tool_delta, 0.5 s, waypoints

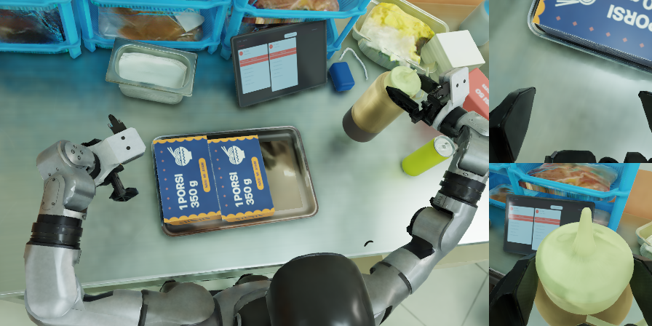R 449 616 445, -52 36 78, 83 0 56, 63. L -58 749 269, 47 85 24, 48 -1 -88, 81. Camera 849, 20 91 37, 98 -22 0

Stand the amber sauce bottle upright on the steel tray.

R517334532540502484488 L500500500500500500499
